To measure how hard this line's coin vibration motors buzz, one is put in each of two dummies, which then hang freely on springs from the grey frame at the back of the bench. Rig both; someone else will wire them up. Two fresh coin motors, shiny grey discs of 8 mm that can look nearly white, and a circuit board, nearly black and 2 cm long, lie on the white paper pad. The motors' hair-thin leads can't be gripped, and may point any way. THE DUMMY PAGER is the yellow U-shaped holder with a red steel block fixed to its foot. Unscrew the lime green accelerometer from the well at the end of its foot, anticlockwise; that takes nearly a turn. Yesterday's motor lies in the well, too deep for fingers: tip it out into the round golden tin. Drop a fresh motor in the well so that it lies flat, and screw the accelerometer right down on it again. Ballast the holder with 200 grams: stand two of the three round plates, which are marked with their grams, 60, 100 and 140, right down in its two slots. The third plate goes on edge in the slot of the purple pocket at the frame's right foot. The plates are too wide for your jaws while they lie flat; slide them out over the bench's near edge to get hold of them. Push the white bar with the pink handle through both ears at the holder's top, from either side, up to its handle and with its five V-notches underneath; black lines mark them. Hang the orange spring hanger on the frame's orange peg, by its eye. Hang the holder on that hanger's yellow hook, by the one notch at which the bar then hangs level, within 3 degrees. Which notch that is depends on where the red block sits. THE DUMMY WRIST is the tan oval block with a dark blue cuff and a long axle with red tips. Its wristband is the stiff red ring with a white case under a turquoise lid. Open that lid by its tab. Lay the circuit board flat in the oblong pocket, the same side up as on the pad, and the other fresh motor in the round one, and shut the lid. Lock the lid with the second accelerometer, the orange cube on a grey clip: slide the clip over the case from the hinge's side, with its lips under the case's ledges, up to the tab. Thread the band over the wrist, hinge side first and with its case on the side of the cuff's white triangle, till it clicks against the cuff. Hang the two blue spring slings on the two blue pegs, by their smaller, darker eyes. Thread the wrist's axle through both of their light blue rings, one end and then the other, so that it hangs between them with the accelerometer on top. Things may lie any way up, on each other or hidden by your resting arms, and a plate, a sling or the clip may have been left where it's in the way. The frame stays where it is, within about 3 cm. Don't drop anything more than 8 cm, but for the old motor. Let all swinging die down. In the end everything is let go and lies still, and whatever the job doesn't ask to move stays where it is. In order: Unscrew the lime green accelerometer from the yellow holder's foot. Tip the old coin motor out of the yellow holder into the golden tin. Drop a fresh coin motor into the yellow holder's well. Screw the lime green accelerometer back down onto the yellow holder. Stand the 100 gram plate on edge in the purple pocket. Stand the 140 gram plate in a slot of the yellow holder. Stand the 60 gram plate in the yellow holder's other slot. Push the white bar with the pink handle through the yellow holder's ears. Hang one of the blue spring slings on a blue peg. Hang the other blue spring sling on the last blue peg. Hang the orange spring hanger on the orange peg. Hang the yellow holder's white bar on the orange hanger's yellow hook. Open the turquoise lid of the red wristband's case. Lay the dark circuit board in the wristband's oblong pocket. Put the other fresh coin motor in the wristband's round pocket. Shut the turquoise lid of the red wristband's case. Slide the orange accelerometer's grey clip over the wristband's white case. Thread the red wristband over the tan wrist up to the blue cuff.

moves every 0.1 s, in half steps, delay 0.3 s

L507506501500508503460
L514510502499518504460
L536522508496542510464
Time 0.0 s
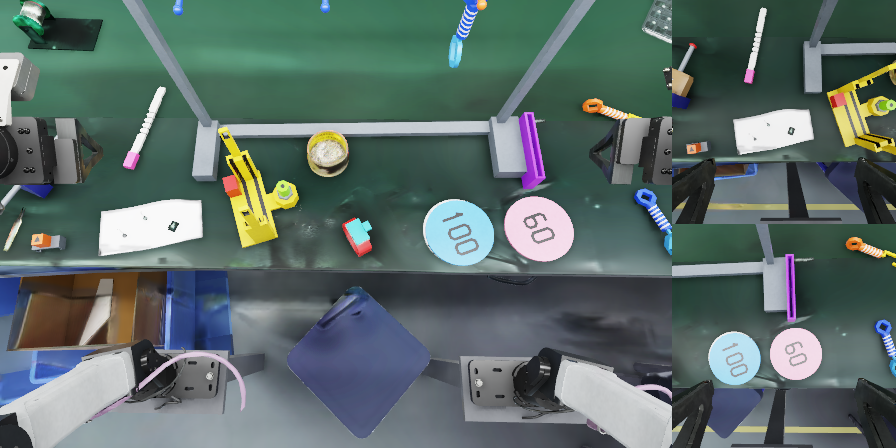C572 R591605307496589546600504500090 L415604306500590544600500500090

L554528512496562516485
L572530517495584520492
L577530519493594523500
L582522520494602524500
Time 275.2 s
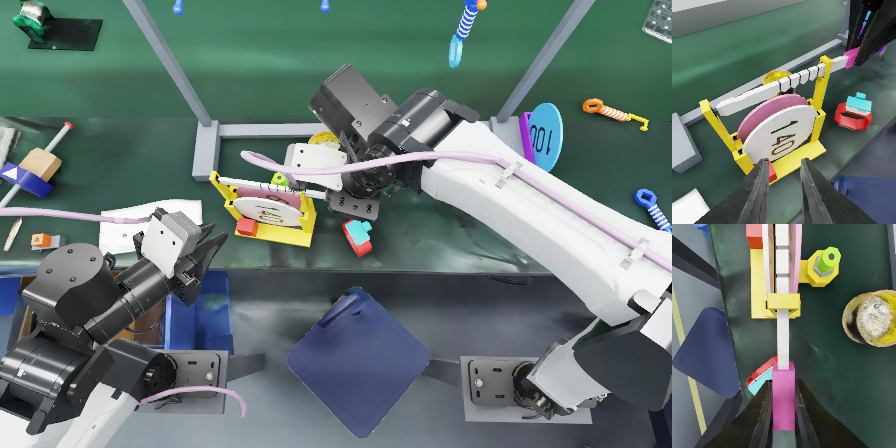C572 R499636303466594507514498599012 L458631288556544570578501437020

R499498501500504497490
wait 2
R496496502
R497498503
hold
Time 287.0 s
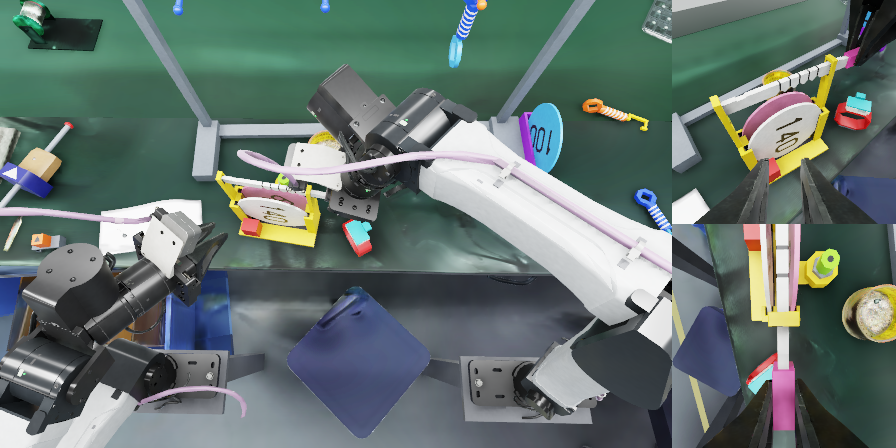C572 R499636303467594507516498599012 L458631288556544570578501437020

R511492497
R508492497
R506492497
R503492497
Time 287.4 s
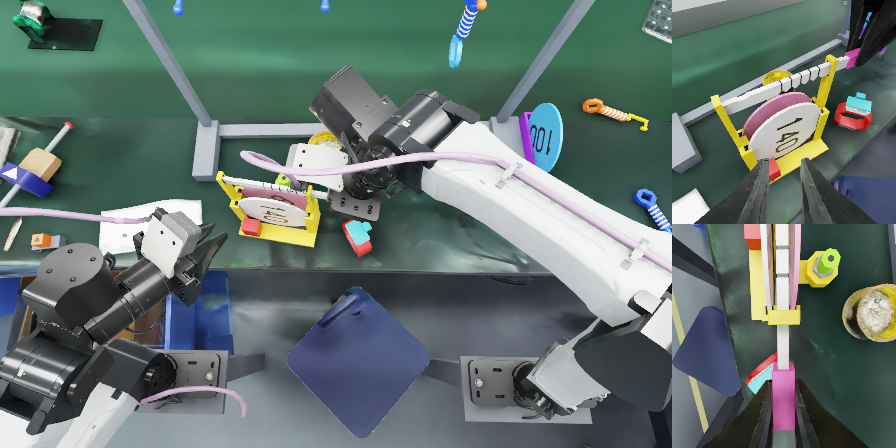C572 R500636303467594507516498599012 L458631288556544570578501437020

R500492500
R499494501
R497494503
R497494503
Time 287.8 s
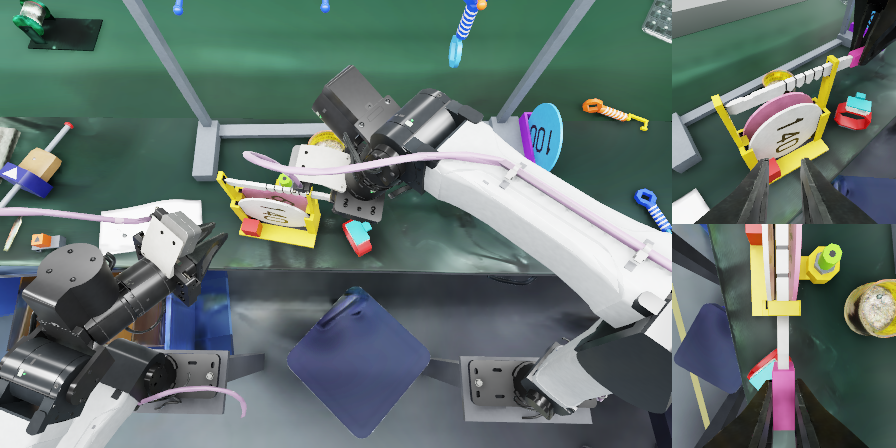C572 R501636302468595507516499599012 L458631288556544570578501437020

R497494503
R497494503
R497494503
R497494503
R497494503
R497494503
R497496503501502501490
R499496501
R499498501500504503490
R497496500
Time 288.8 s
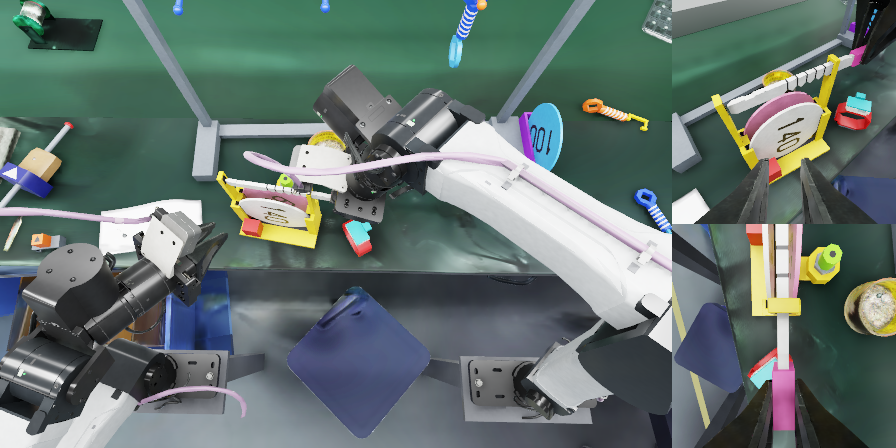C572 R501636302468595507516498599012 L458631288556544570578501437020

hold
hold
R497502500
R497504500
R497502500
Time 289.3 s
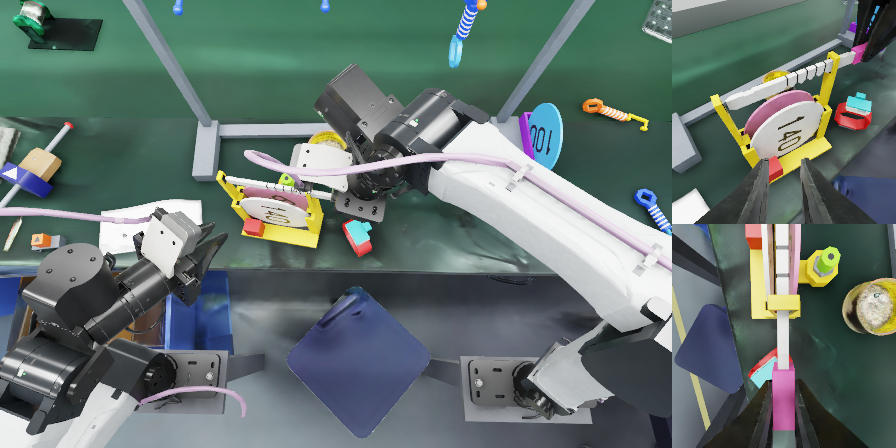C572 R501635302468594507517498599012 L458631288556544570578501437020

R496502502
R496502502
hold
hold
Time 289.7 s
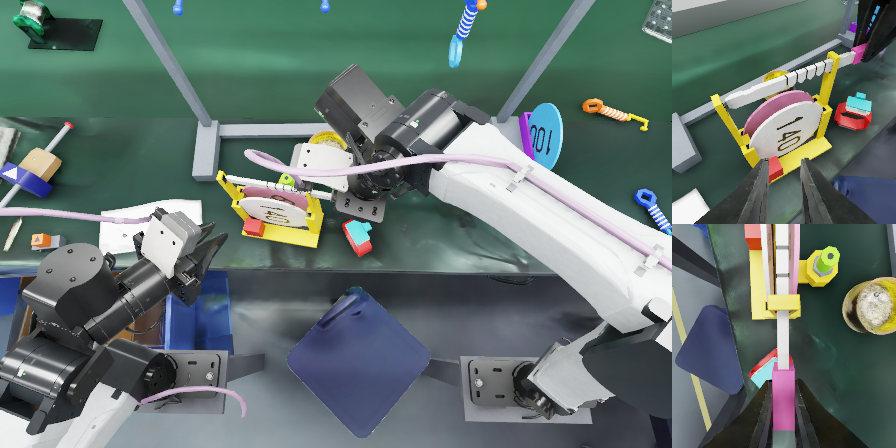C572 R501635302468594508518498598012 L458631288556544570578501437020

hold
hold
hold
hold
hold
R500502500500498497490
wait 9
R500502500500500494490
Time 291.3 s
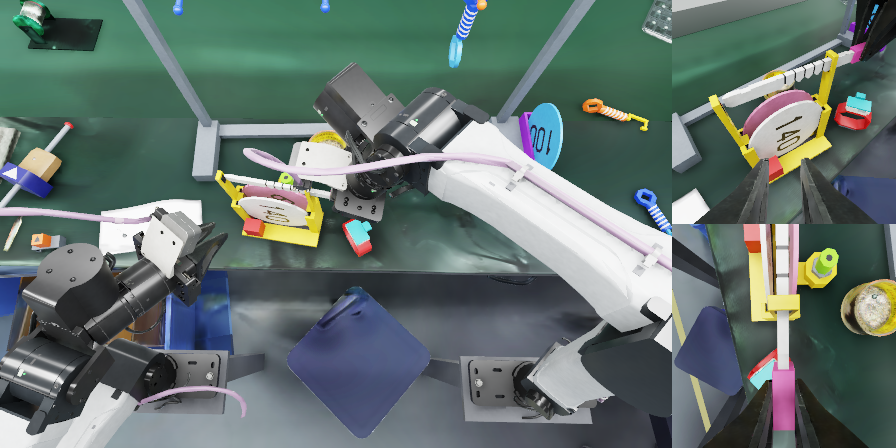C572 R501635303467594508518498598012 L458631288556544570578501437020

R500502500500500494490
R501502501500500494490
R501504499
hold
